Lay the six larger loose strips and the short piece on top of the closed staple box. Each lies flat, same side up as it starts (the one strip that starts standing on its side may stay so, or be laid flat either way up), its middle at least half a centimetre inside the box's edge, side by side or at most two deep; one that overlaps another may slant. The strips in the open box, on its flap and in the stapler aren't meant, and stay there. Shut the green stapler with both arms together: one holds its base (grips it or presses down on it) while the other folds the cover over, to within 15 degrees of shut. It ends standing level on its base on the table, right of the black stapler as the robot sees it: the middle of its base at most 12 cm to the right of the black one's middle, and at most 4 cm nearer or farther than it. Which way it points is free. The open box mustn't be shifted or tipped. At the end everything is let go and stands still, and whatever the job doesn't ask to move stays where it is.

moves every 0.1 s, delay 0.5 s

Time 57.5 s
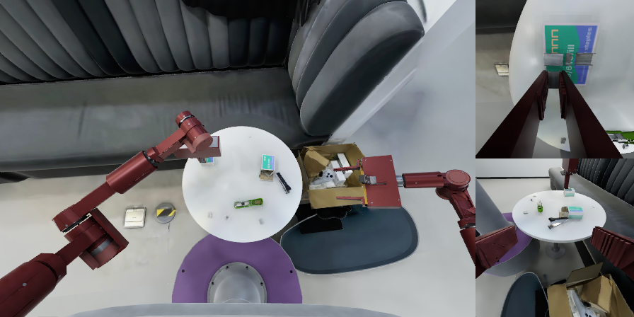C568 R586676297412547507508499600093e651625203 L465698327500600500600500504015e404631261 E500569

hold
hold
hold
hold
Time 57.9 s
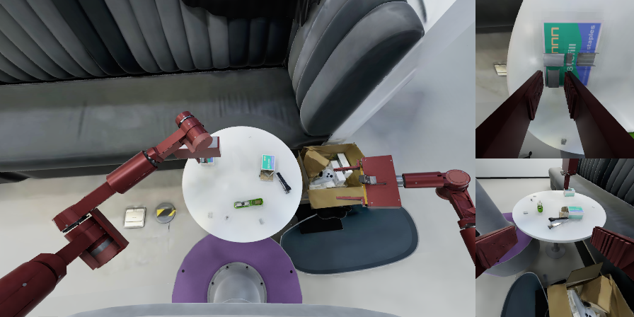C568 R586676297412547507508499600093e651625203 L465698327500600499600500504023e404631261 E500569

hold
L500492500
L500485500
L501475494500501500500
L502466489500502500500
L506479468500503500500
L508495447500503500500
L509501439500503500500
L509502440500503500500
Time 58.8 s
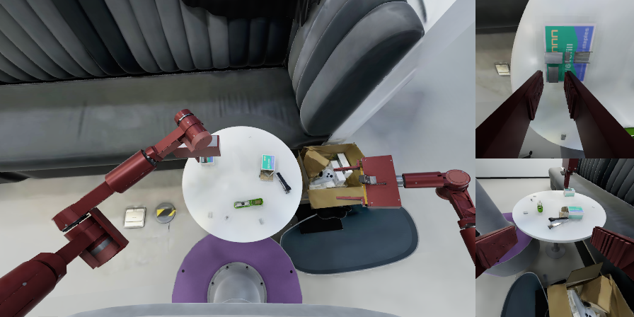C568 R586676297412547507508499600093e651625203 L466690325500600499600500502023e403632259 E500569

L509503440499503500500e501515457
L508505440499503500500e502513455
L508515448500503500500
L507526454
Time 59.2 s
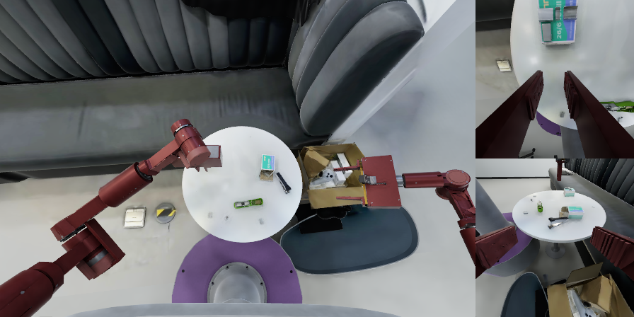C568 R586676297412547507508499600093e651625203 L469686308500600500600500499023e402635251 E500569

L504526469499501500500
L502523482
L501517492
L500513498
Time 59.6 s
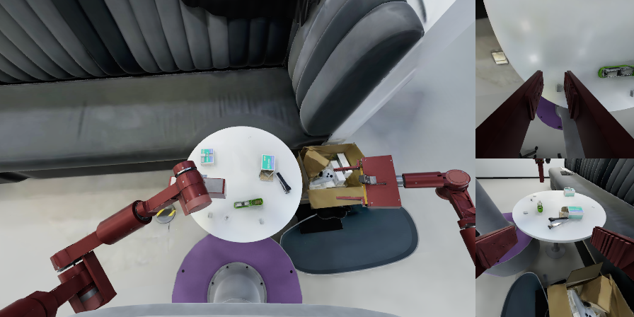C568 R586676297412547507508499600093e651625203 L472689283500600500600500494023e401640236 E500569

L500509500
L499507500
L500504500
hold
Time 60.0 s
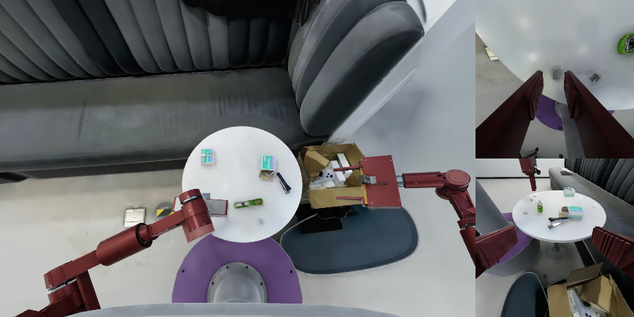C568 R586676297412547507508499600093e651625203 L473698274500600499600500493023e398642227 E500569

hold
hold
L501502497500503500500
L502505495500504500500
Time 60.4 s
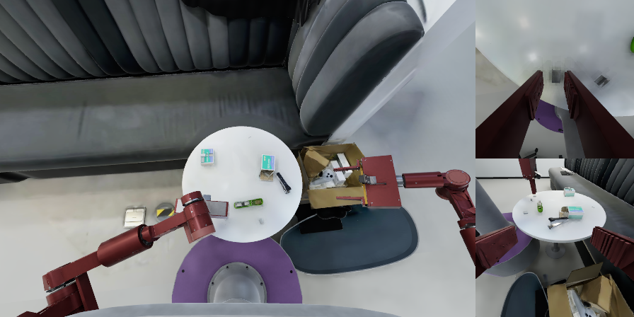C568 R586676297412547507508499600093e651625203 L473701275500600499600500494023e398642227 E500569

L502507496500503500500
L501507497
L500506498
L500506499
L500505500
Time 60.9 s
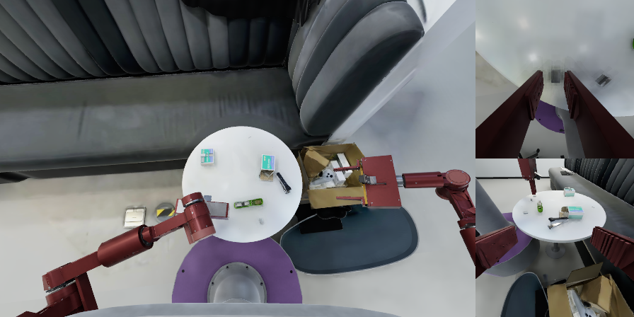C568 R586676297412547507508499600093e651625203 L474702274500600499600500491023e398642227 E500569

L500505500
L500503500500501500485
L500501500500501500485
L500500499501500500495
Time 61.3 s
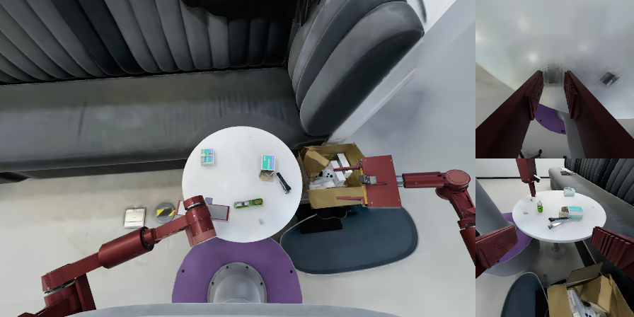C568 R586676297412547507508499600093e651625203 L474705273500600499599500489023e397642226 E500569

L500498499
hold
hold
hold
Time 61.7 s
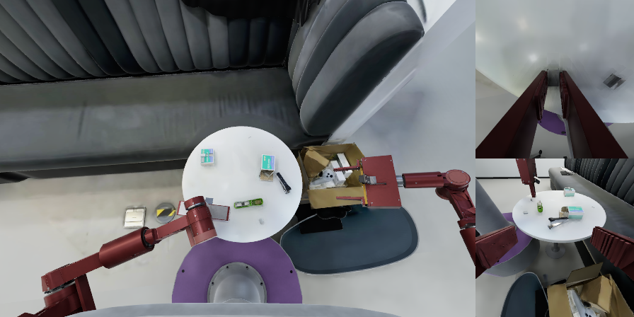C568 R586676297412547507508499600093e651625203 L474706273500600499599500489011e397642226 E500569

hold
hold
hold
L500493501
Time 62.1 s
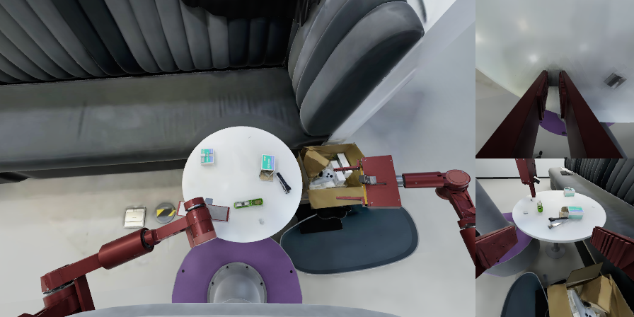C568 R586676297412547507508499600093e651625203 L474706273500600500599500489011e397642226 E500569

L500486501
L500479512
L500475524499498500500
L500468536500497500500
L500463542500497500500
L500470550500496499500
L499480556501496499500
L499490559501496500500e517489535
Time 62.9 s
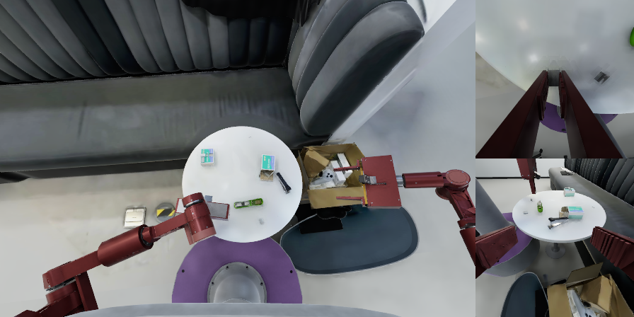C568 R586676297412547507508499600093e651625203 L474698277500600499599500490011e399641231 E500569

L500496560500495500500e518487535
L500502554500495500500
L499503550500496500500
L499508536
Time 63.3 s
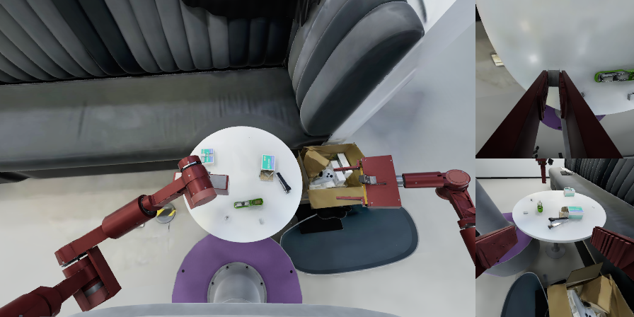C568 R586676297412547507508499600093e651625203 L473686298500600499600500495011e405638245 E500569

L500512522
L500512510
L499511502
L500509500
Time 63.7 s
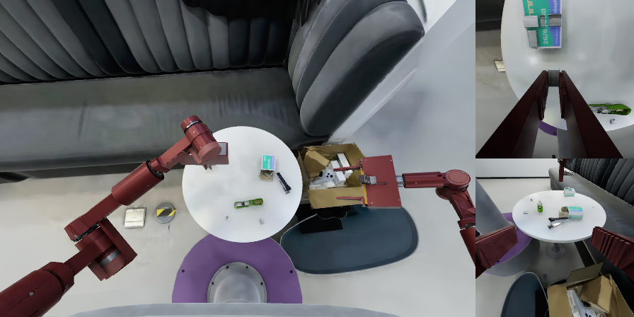C568 R586676297412547507508499600093e651625203 L473687323500600499600500503011e411633258 E500569

L500507500
L500504499e494499503
Le495498503
hold
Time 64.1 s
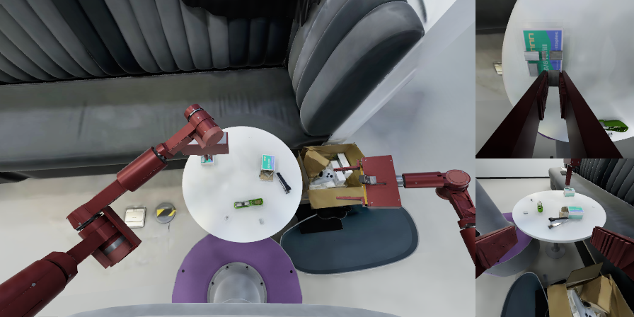C568 R586676297412547507508499600093e651625203 L473691327500600499600500503011e412631262 E500569

hold
hold
L500503501500499500500
L500507501
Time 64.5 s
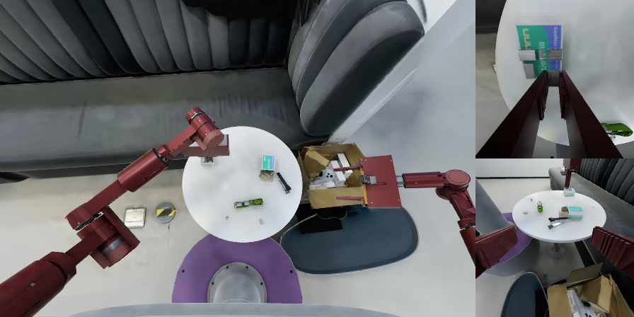C568 R586676297412547507508499600093e651625203 L473693326500600499600500503011e411631262 E500569

L500507500
L500506500
L500506500
L500506500
L500503500500500500513
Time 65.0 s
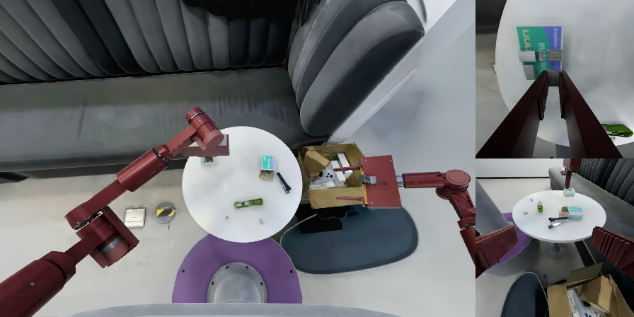C568 R586676297412547507508499600093e651625203 L473695327500600499600500504011e411631262 E500569

L500501499500500500513e496499502
Le496499502
hold
hold
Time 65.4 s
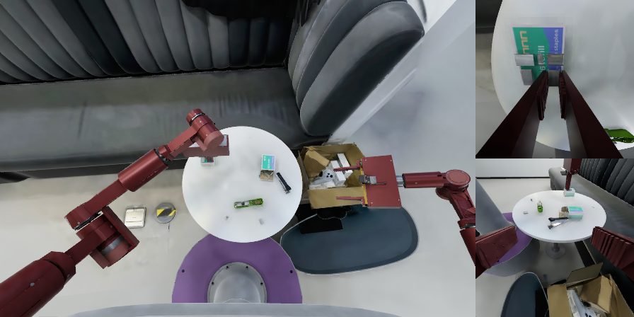C568 R586676297412547507508499600093e651625203 L473697328500600499600500504015e411631262 E500569

hold
hold
hold
hold
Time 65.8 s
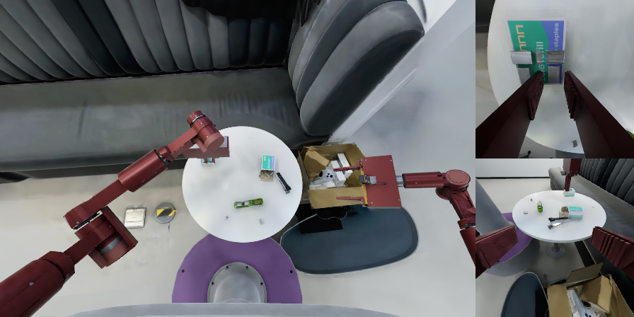C568 R586676297412547507508499600093e651625203 L473697327500600499600500504024e410630262 E500569

hold
L500493500
L500486500
L504475496500498500500
L507466492500497500500
L521478476501497500500
L533495460501496500500
L539500453499497500500
L538502453499497500500
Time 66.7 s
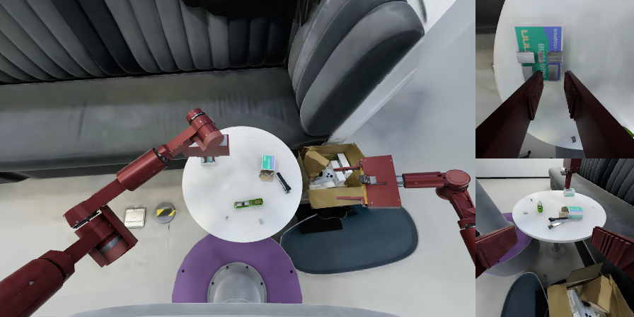C568 R586676297412547507508499600093e651625203 L474689326500600499600500505024e412631262 E500569

L539500454500497499500e517505483
L538500453500496500500e516503485
L537501453500497500500
L538501453500497500500
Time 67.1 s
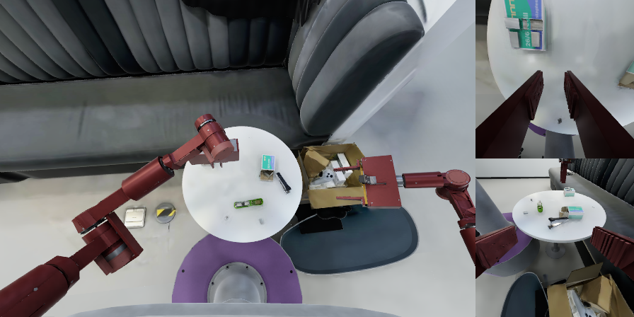C569 R578675297412547507508499600093e643624203 L479684310500600500599500512024e410632256 E500569

L538506454500496500500
L538511454499497500500e519500484
L532519459499497500500e514499490
L527524466
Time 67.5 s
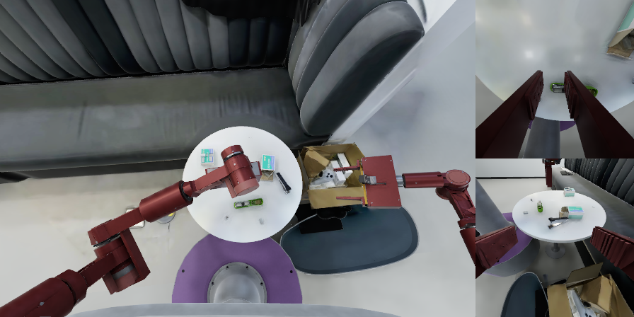C569 R578675297412547507508499600093e643624203 L493685293500600500599500517024e417633249 E500569

L518523477500499500500
L511520486
L505516493e498499506
L502512497e494499512
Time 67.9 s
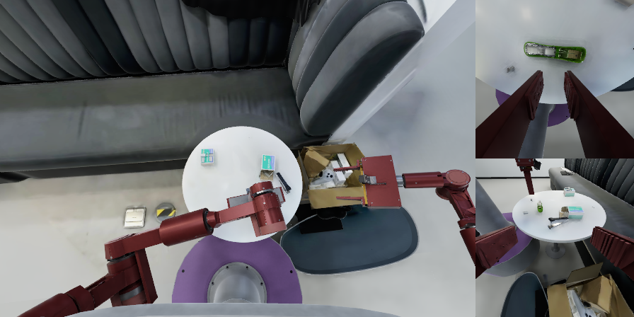C569 R578675297412547507508499600093e643624203 L509689274500600500597500523024e426634242 E500569

L499509501
L499507501
L500503500
Le498499505
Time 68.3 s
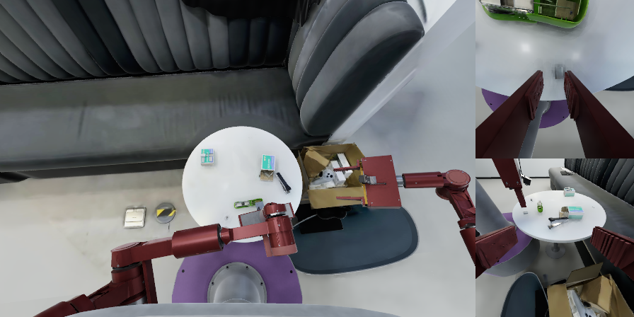C569 R578675297412547507508499600093e643624203 L514698266500600499597500523024e428634239 E500569

Le498499505
hold
hold
hold
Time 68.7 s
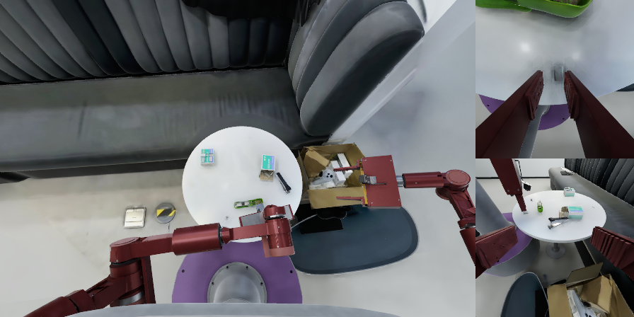C569 R578675297412547507508499600093e643624203 L514701267500600500597500524024e427633241 E500569

L503504500
L506507501500502500500
L504508501
L502508500e498497510
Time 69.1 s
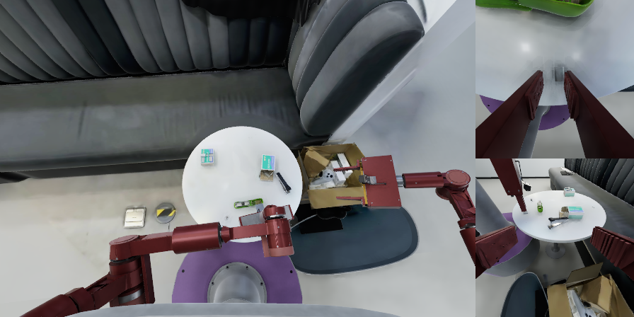C569 R578675297412547507508499600093e643624203 L514701267500600500597501524024e427633242 E500569

L501507500e496497512
L499506502
L499504500500500500484
L500501499500500500484
hold
